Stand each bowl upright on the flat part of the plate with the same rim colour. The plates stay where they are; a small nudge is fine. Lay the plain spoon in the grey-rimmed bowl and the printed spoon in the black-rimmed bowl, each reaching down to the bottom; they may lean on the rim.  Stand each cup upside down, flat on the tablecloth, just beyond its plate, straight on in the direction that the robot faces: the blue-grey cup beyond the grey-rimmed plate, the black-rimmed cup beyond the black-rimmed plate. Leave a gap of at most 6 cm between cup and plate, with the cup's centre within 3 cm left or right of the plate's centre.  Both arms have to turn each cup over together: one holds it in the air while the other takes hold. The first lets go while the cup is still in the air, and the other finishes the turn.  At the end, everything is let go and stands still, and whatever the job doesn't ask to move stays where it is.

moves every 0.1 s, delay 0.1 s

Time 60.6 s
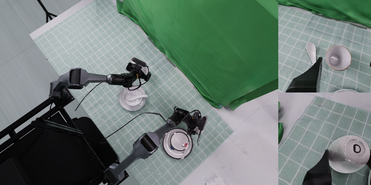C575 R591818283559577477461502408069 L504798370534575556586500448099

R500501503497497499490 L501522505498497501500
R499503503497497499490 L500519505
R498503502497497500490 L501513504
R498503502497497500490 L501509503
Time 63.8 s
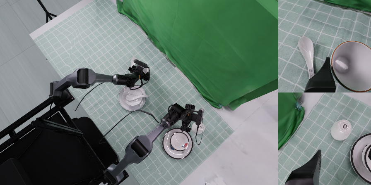C575 R574796292546589495478506403098 L506817375532577555587500450070

R470471515507477509500 L500449499496499496490
R471473513507477509500 L500445497492498494490
R471474513508476508500 L499451495486497491490
R470476513508475507500 L499458493482497490490
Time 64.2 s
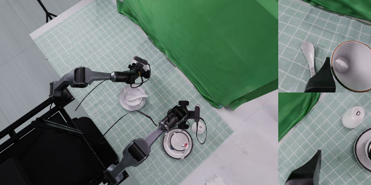C575 R565790299533593514498515401098 L507806375533579551587495451070

R469476514509475506500 L499465491480497490490
R468477514510475505500 L500468489479498489490
R469477514510475504500 L501469488479498488490
R469477514511475503500 L502469488478498488490
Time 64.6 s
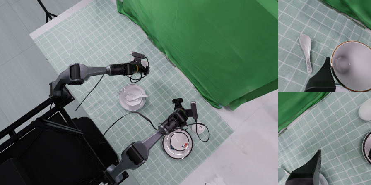C575 R556786304519593531518528406098 L506799373538586534588477459070

R469476514512475502500 L504470487479499487490
R469476514513475501500 L505470487479499486490
R469476514514475500500 L506469486479498485490
R470476514514476500500 L505470485478498486490
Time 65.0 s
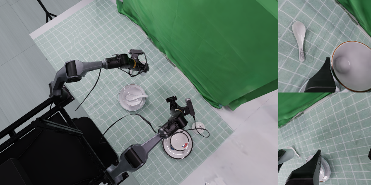C575 R549782308507589545534540415098 L505795370544588517587462469070

R469476515515477499500 L505472485478498487490
R469476515517477499500 L505472485478498487490
R469475516518478498500 L505472485479497487490
R469474516520479498500 L505471486479497487490
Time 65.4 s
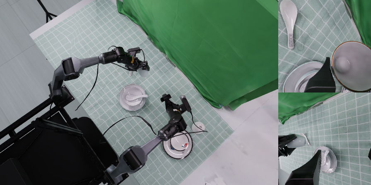C575 R540778314491579561550557434098 L506790366554584495583445488070

R469474517521481498500 L506471486479497487490
R469473517522482498500 L506470486479497487490
R470473518523484498500 L506470486479496487490
R471472519525486499500 L506470486479496487490
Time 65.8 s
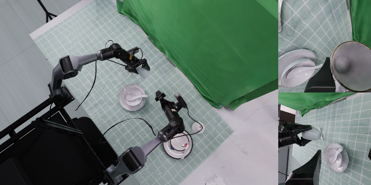C575 R531773320477563574556570457098 L507786362563575479578437507070

R471472521526489500500 L507469486478496487490
R472471522526491502500 L507469486478496487490
R475472525525496504500 L507468486478497488490
R477474527524499506500 L508468486478497488490
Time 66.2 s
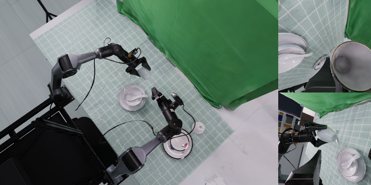C575 R525769327469541586553582479098 L509782358571562466571435528070

R482480519517499503500 L505473489486498491490
R488482515513501501500 L505474487485499491490
R491484513511502501500 L505474485483499491490
R492486510509501500500 L504475487486500492490
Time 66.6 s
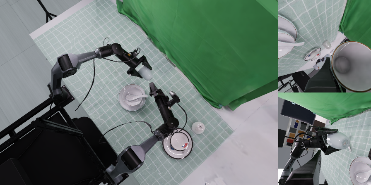C575 R522765333470526592546589490098 L511778356576551460565437542070

R492487506507499498500 L505476487487500492490
R490489503505497496500 L504478488488500492490
R490490502504496495500 L504479487488501493490
R490491501503496495500 L504480487489501493490
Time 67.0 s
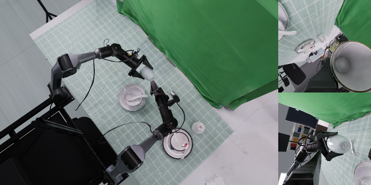C575 R523764335473520594542591493098 L513774353580539455559441555070

R490491501503496495500 L504481487490502493490
R490491501503496495500 L504482488491502494490
R490491501503496495500 L503482488491502494490
R490491501503496495500 L502483488493502494490
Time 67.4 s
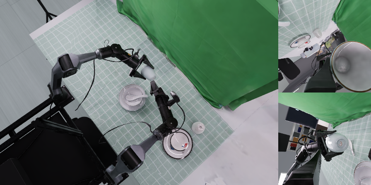C575 R523764335473520594542591493098 L515771353583532454555444561070

R490491501503496495500 L501485488495503495490
R491491501503496496500 L500487489497503496490
R493492500503497497500 L500489489498503496490
R495492500502498498500 L499489490498503496490
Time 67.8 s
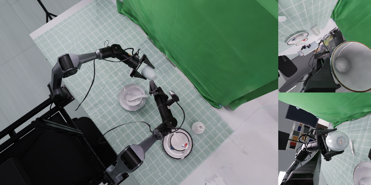C575 R521764335472520594544590494098 L515770352584529454554445564070

R496492500 L499489490498503496490
R496493499 L499488490499503497490
R497493499 L500488490499503497490
R497493499 L500488490499503497490
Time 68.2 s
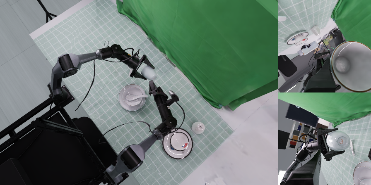C575 R521764335472520594545589495098 L515770352584528454554446564070

R497493499 L499488491499503497490
R497493499 L499488491499503497490
R497493499 L500488491499503497490
R497493500 L499487491499503497490
R498495500 L499487491499503497490
R499497500 L500488491499503496490
R499498500 L499488491499503496490
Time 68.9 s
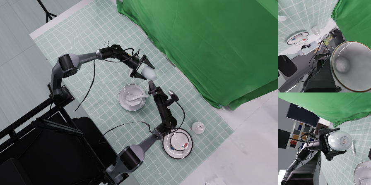C575 R520763335471519594545589496098 L515770352584528454554446564070

R500498500 L499488491499503497490
R500498500 L499488491499503497490
R500498500 L499488491499503497490
R500498501 L500488491499503497490
R500498501 L500488491499503497490
R500498500 L499487491499503497490
L499487491499503497490
L500488491499503497490
R500506505 L500488491499503496490
R501513509501499501500 L499487491499503496490
R497514518502499502500 L499487492499503497490
R495514526502498503500 L499488491499503497490
R493511529501499503500 L500487491499503497490
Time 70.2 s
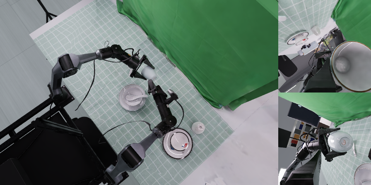C575 R519765338469517594545589499098 L515770352584528454554445564070

R494508528 L500487491499503497490
R498507520 L499488491499503497490
R500506517 L499487491499503496490
R500506515 L500487491499503496490
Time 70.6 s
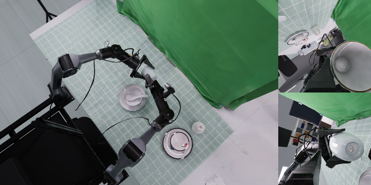C575 R516766346467515593544590501098 L515770352584528454554445564070

R501507514 L499488491499503497490
R501507512 L499488491499503497490
R501507511 L500487491499503497490
R501506510 L500487491499503497490
